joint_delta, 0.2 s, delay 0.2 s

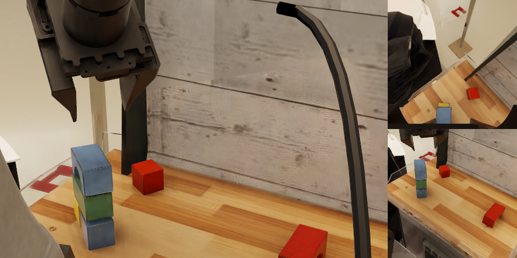R joints 17 67 52 -37 -19 -28, 266 120 140, 46 49 -74, 77 -63 6, 51. Camera -205 -241 390, 80 43 -42, 48 -88 0

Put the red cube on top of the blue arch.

R373595489586337373499
